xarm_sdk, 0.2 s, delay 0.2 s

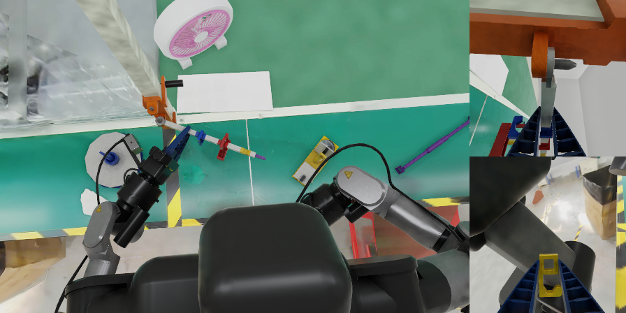R 53 -67 136, -54 77 -34, 84 44 -33, 26. L 365 102 182, 77 -63 -1, 6 6 100, 14. Camera 129 3 1147, 17 -1 -99, -8 -100 0
right.set_servo_cartesian([53.5, -67.0, 136.0, -136.0, -61.9, 77.1])
right.set_gripper_position(215)
left.set_servo_cartesian([365.0, 101.8, 181.9, 90.6, 5.0, 50.7])
left.set_gripper_position(120)

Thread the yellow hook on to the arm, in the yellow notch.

right.set_servo_cartesian([101.2, -42.0, 175.3, -100.0, -78.0, 29.3])
right.set_gripper_position(0)
left.set_servo_cartesian([365.0, 101.9, 181.9, 90.6, 5.0, 50.8])
left.set_gripper_position(0)
